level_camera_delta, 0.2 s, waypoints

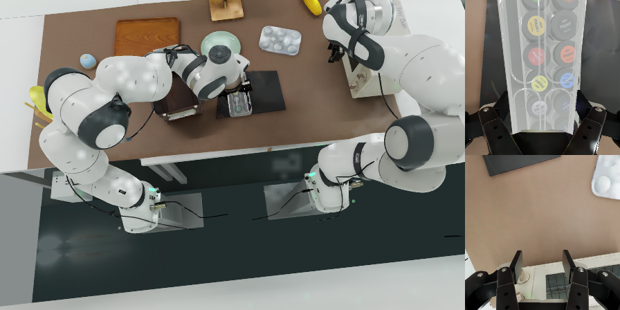R 365 885 660, 0 100 -1, 8 1 100, 57. L 4 1041 573, 16 98 13, 98 -17 11, 82. Camera 1086, -1 96 28, 100 1 0

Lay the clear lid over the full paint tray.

R500500500500500500501 L510498501498498497499
